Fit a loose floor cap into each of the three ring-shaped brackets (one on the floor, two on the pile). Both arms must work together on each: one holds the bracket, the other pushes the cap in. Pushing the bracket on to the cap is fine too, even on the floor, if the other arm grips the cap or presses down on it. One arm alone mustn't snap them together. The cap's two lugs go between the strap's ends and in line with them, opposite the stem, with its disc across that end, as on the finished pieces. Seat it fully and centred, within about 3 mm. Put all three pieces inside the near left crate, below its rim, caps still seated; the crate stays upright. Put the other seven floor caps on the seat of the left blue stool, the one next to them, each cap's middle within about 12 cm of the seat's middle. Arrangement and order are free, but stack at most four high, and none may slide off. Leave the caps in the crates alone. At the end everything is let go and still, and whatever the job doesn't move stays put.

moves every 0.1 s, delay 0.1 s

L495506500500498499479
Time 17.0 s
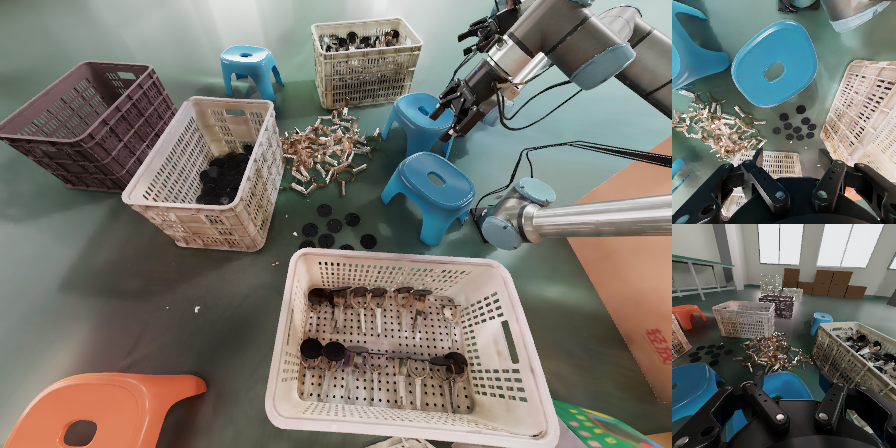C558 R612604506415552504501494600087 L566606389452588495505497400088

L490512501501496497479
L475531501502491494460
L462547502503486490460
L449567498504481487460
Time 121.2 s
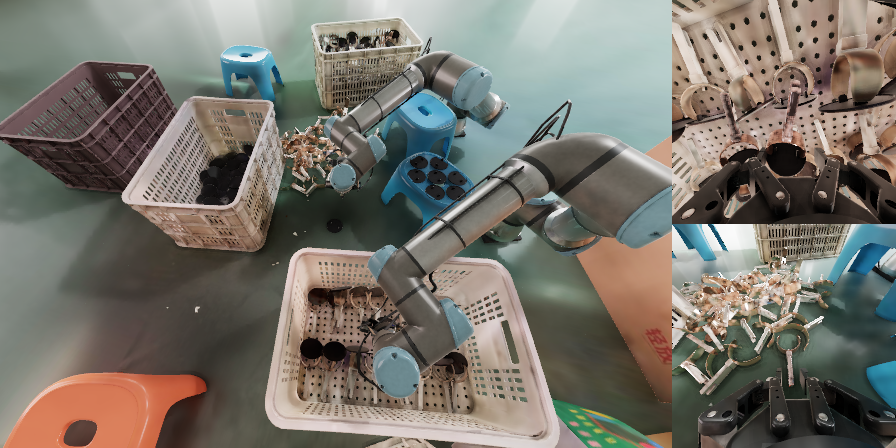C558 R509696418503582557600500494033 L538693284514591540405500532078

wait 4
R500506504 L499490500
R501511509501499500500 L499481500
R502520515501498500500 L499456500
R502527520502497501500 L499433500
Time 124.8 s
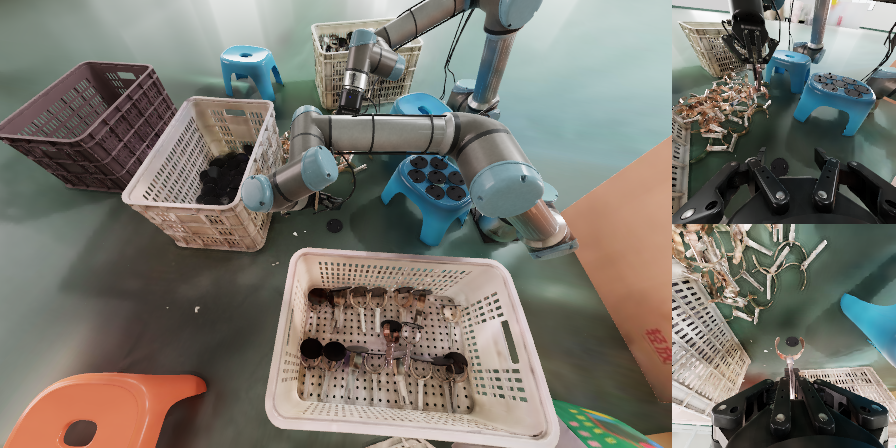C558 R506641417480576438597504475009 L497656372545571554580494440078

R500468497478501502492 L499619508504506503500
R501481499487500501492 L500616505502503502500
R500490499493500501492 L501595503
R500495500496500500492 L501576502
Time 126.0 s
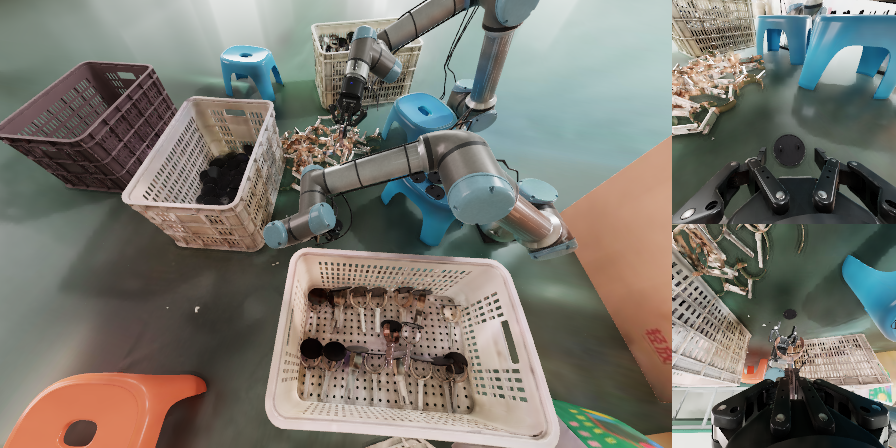C558 R506631416478557421596500473009 L497700375546571554576500435078

hold
hold
hold
hold
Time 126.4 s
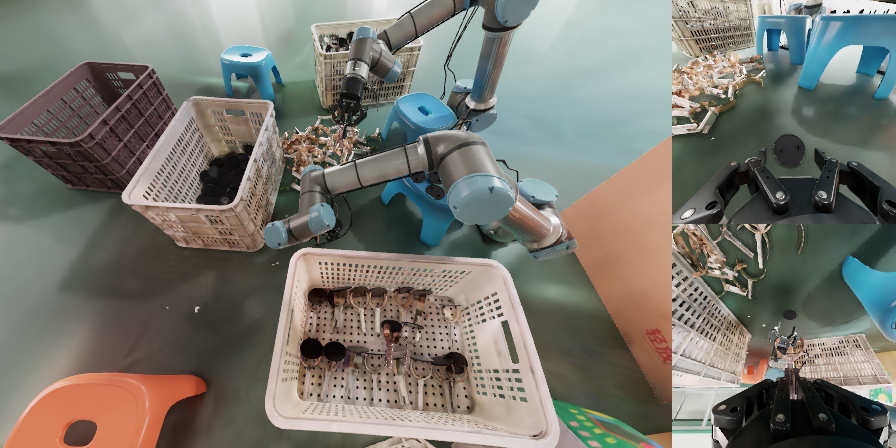C558 R506631416478557421596499473009 L497700375546571554576500435078

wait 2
L504505505
L509511510
L514519516
L517523520
L515521517
L511518512
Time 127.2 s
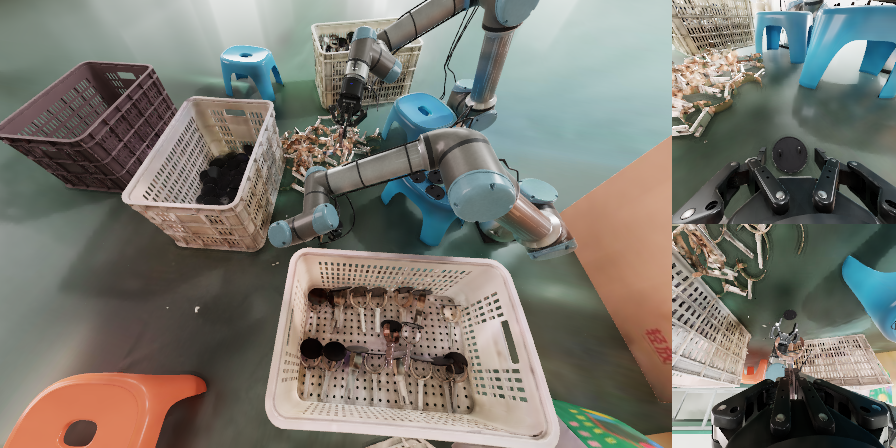C558 R506631416478557421596499473009 L499704378546571554576500435078

L507513508
L504510504
L502506502
L501504501
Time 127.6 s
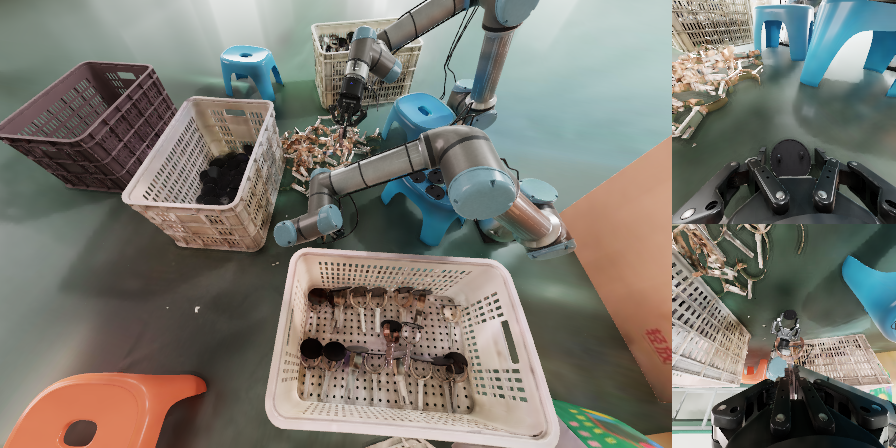C558 R506631416478557421596499473009 L501708380546571554576500435078

L500502501
hold
hold
hold
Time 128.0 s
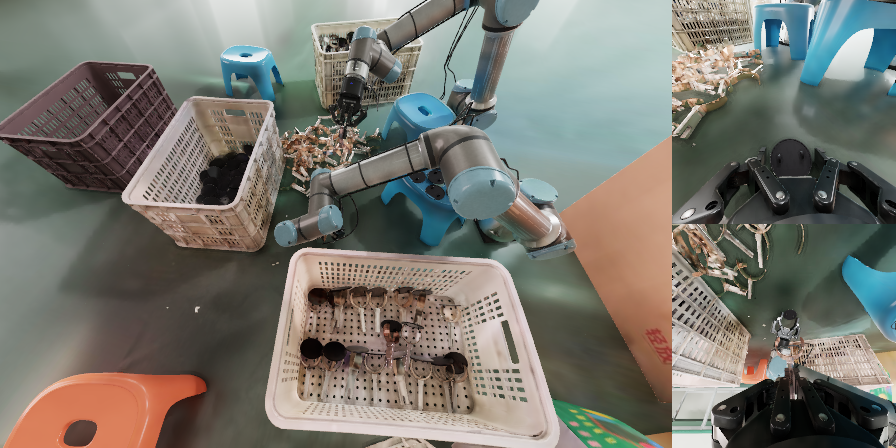C558 R506631416478557421596500473009 L501709380546571554576500435079

L501502500
L500503500
L500502500
L500502500
L501502499
L501502499
L501502499
L501502499
L501502499
L501502499
L501499499
L501496499
L501496499
L501497499
L501497499
L500497499
L499497499500500500470
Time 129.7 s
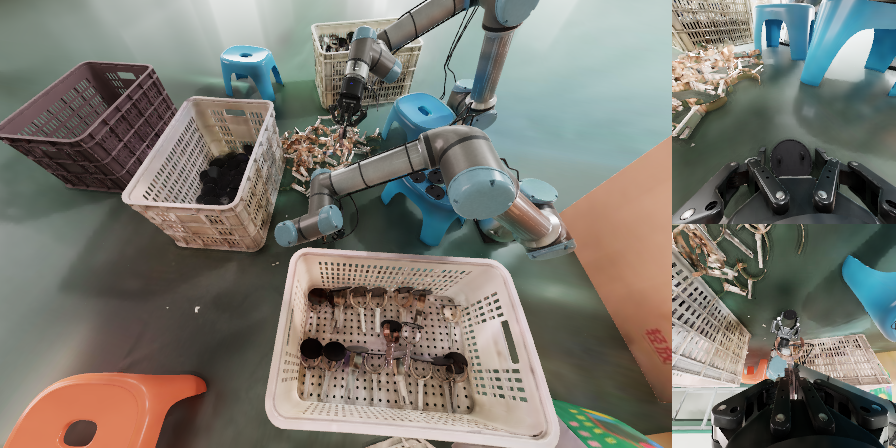C558 R506631416478557421596500473009 L502709381546571554576500435079

L499497499500500500470
L499497499500500500470
L498498499
L499499498500500500477
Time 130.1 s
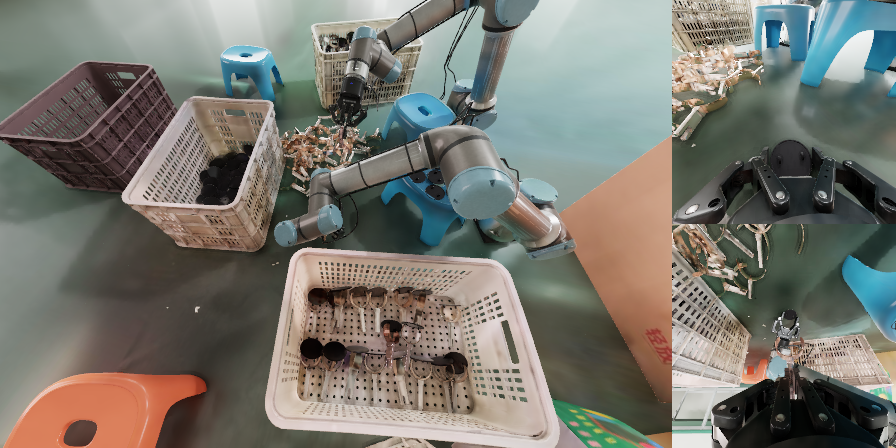C558 R506631416478557421596500473009 L501708381546570554576500435068

L500500499500500500485
L500501499500500500485
L500501499500500500485
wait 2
R500499494 L500493500
R500498489 L500486500
R499495474501502501492 L500463500
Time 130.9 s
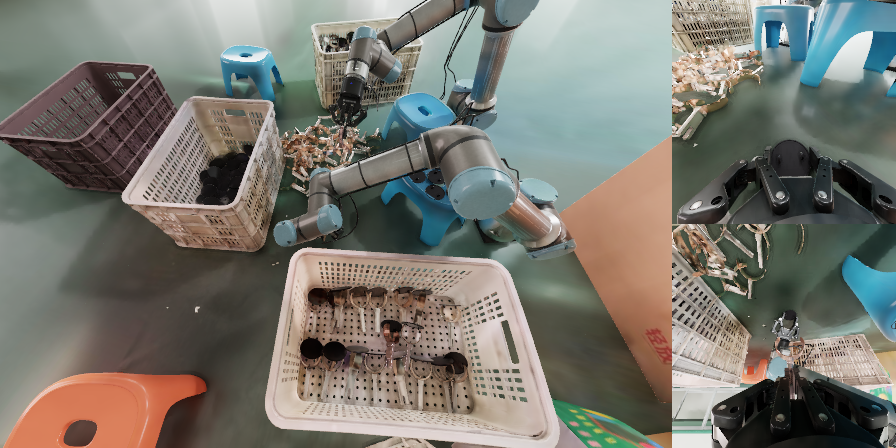C558 R506631416478557421596499473009 L501707380546571554576500435064

R498493460501503501492 L500441500
R498490444502505501492 L500418501500499500490
R498488431502506501492 L501402502500497500490
R498490431501506501492 L503397507500489501490
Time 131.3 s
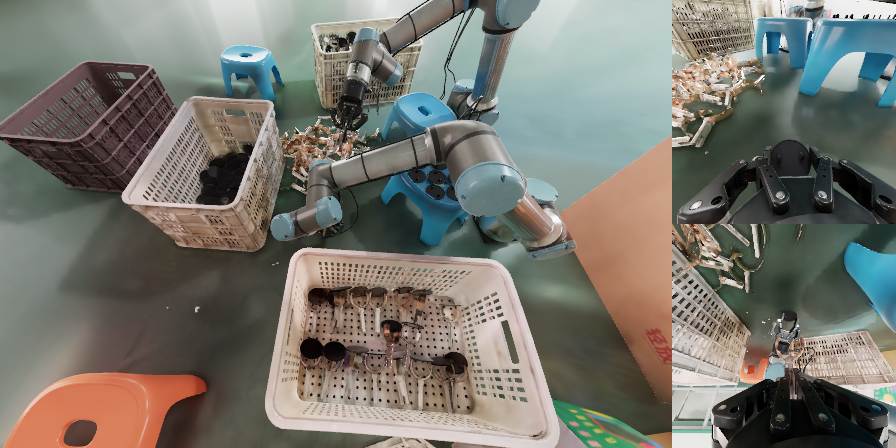C558 R506630408476558422596500471009 L501696380546570554576500435064

R497493435501506501492 L505395511499482501490
R496500445500505501492 L507408515500477501490
R495507453500503500492 L509422517500475500490
R495512464 L509440517501480500490
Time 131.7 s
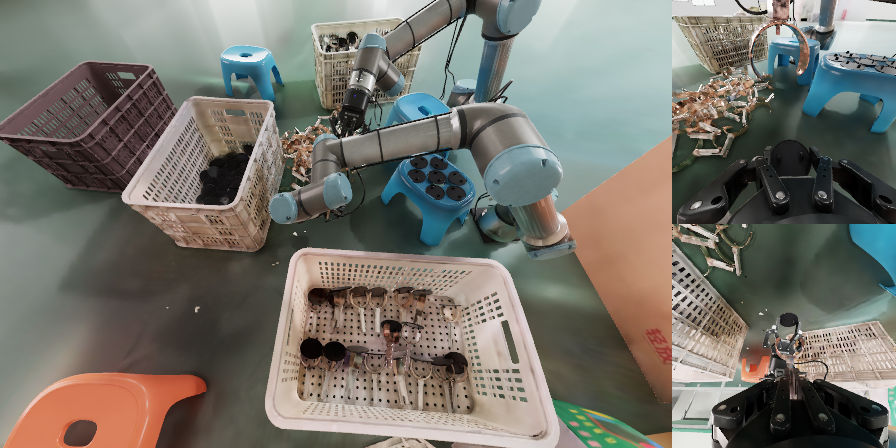C558 R505628392472559424594501466009 L502672382539571559583500445064

R495514471 L509453516501484500490
R496512481 L507469512501490500490
R497509488 L504480508500494500490
R498505493 L503489505
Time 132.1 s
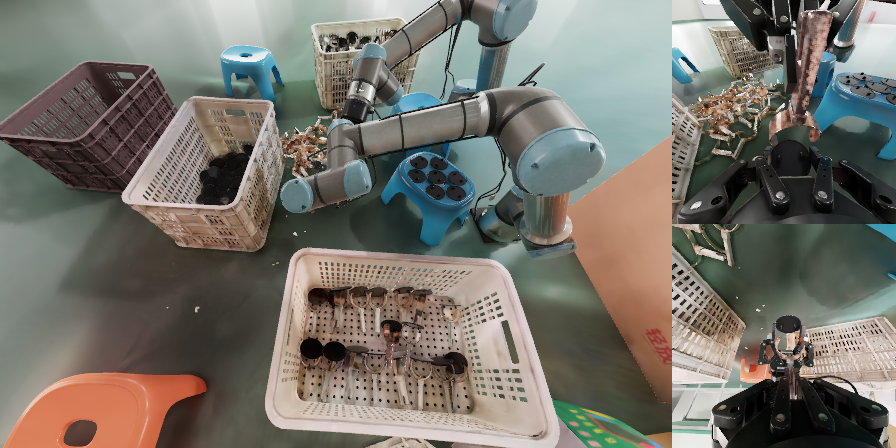C558 R504630385471559424594501465009 L504660386530571564591500458064

R499503496 L501494504
R500502498 L501496503
L501497502
L501498502
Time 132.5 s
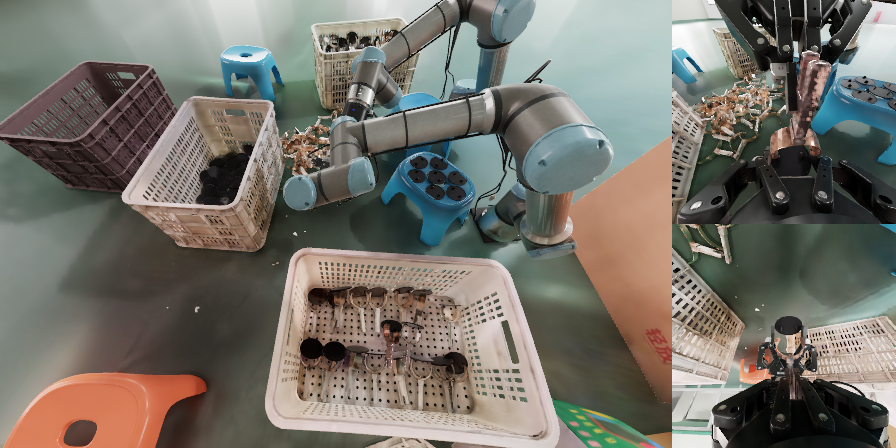C558 R504632383471559424594501465009 L504658386529571564591500459064

L500498501
L500499501
hold
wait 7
R499503501
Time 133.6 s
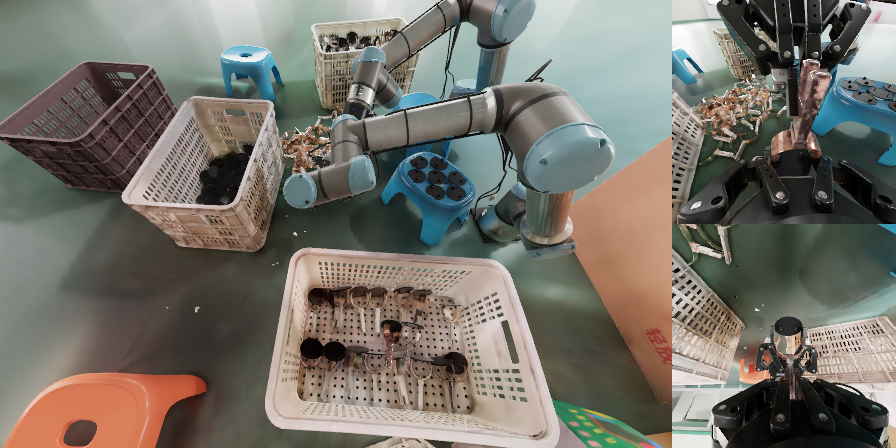C558 R504632384471559424594501465009 L504658387529571565591500459064

R499506502500498500492
R499509504
R499511504499497500492
R499511503
R499508502
R499506501
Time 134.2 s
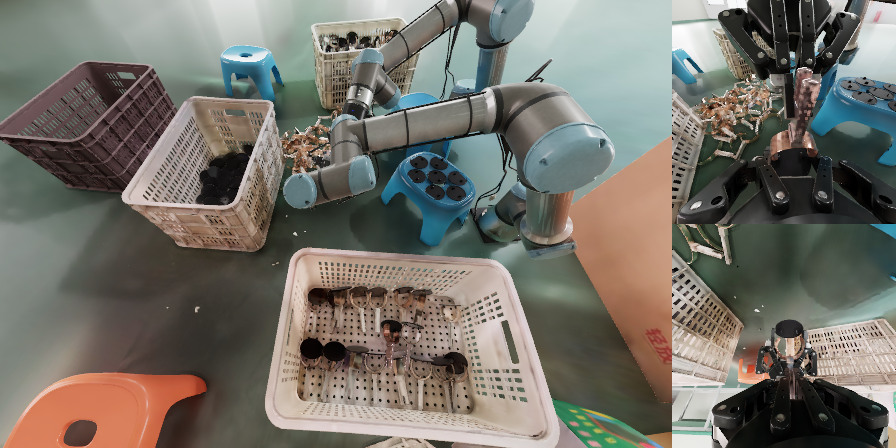C558 R504633385472558423594501467009 L504658387529571565591500459064

R500504501
R500503500
R500503500
R500502500
R499502500
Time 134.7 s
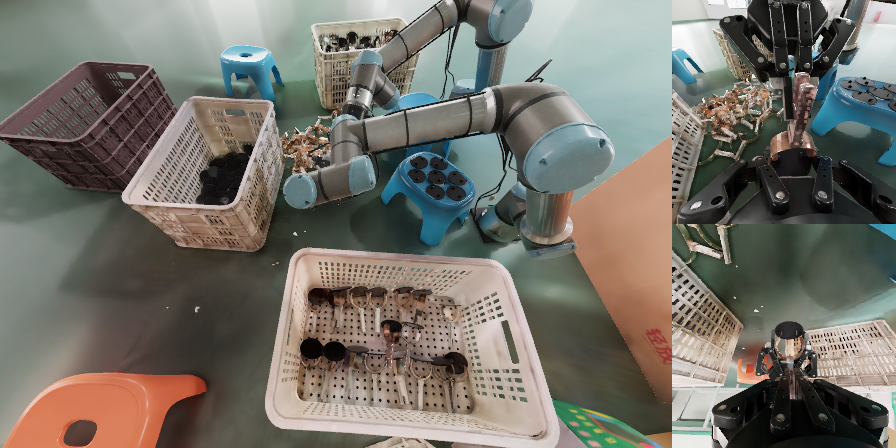C558 R504634385473558423595501468009 L504658387529571565591500459064

hold
hold
hold
hold
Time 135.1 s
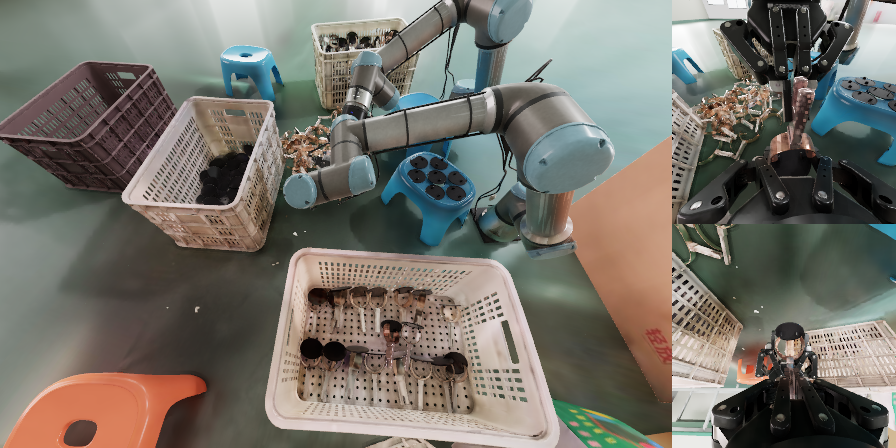C558 R504635385473558423595501468009 L504658387529571564591500459064

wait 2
R499501499500498501492
R499503498500497501492
R499505498500497501492
R499507498
R500507499
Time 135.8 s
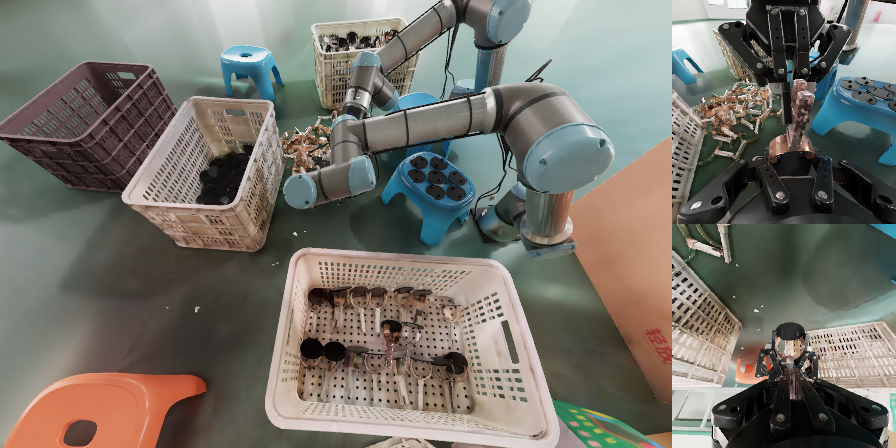C558 R503635385474558423595502469009 L504658387529571564591500459064

R500507499
R500508500
R500508500
R501508500
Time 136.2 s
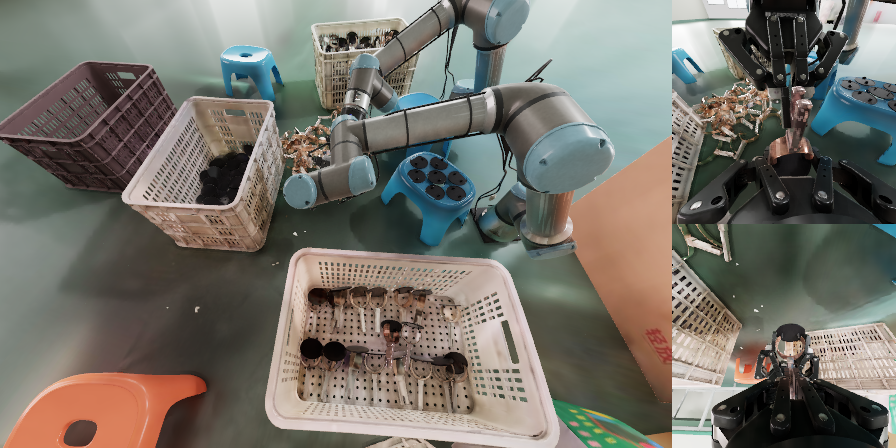C558 R503636384474557422595502470009 L504658387529571564591500459064

R501508500
R501508501
R501505500
R501503500
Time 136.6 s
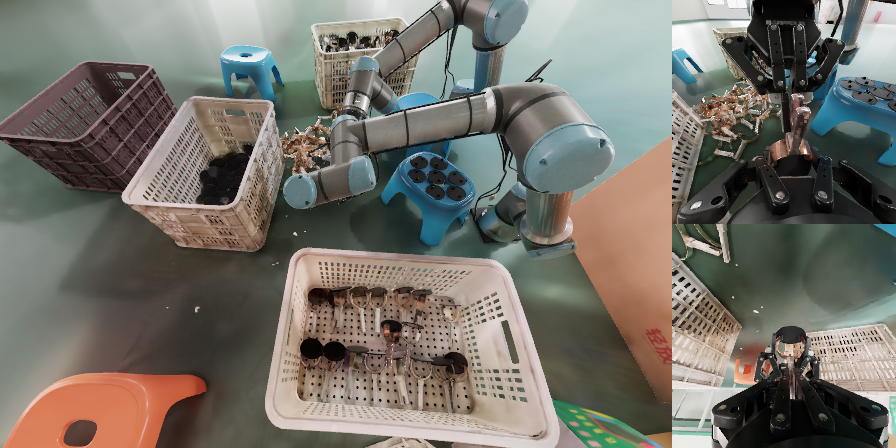C558 R503638384474557422595502470009 L504658387529571565591500459064

R501503500
R501503500
R501503500
R501503500
R501503500
R501502501500500499525
R501502501500500499525
R501502501500500499525
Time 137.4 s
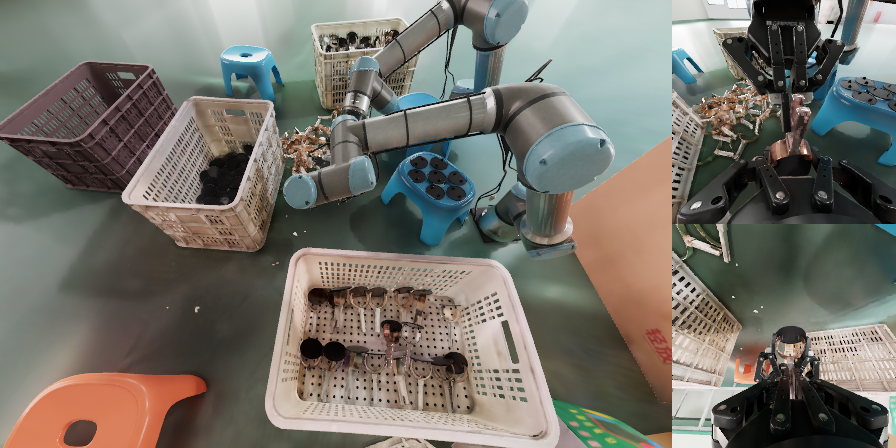C558 R503638384474557422595502470009 L504658387529571564591500459064

R501502501500500499525
R503494508500500500515
R505488516
R512472537 L498498492
